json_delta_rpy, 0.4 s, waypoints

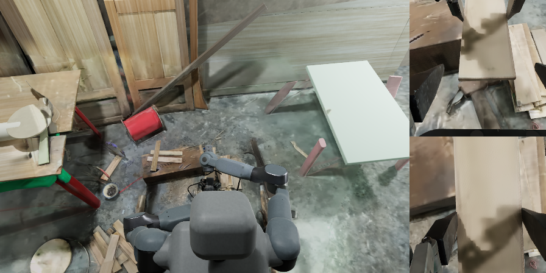R 567 -1 186, 34 -5 -94, -5 -100 4, 63. L 466 4 210, 81 -5 -58, -6 -100 1, 89. Camera -105 39 1604, 53 -1 -85, -2 -100 -1

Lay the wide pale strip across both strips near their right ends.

{"right": {"position": {"x": 0.3, "y": 0.8, "z": 0.6}, "rotation": {"roll": 0.2, "pitch": 0.0, "yaw": 0.0}, "grip": 0.22}, "left": {"position": {"x": 11.5, "y": 0.5, "z": -19.8}, "grip": 0.79}}
